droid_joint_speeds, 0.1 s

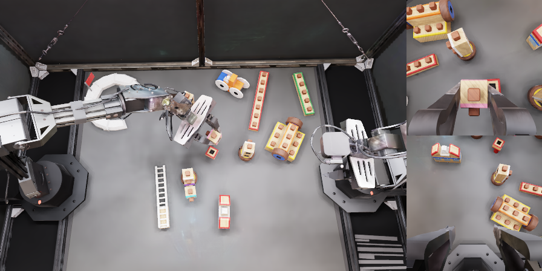R joints 4 -50 40 -3 76 4, 3 -294 235, 0 43 -90, 100 0 0, 51. L joints 22 16 9 -28 43 -107, 112 -32 123, -17 -52 -84, -83 54 -16, 31. Camera -146 0 925, 31 0 -95, -3 -100 -1

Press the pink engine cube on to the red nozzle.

[0.00, 0.00, 0.00, 0.00, 0.00, 0.00, 0.08, -0.03, 0.04, 0.00, -0.02, 0.11, -0.14, 1.00]
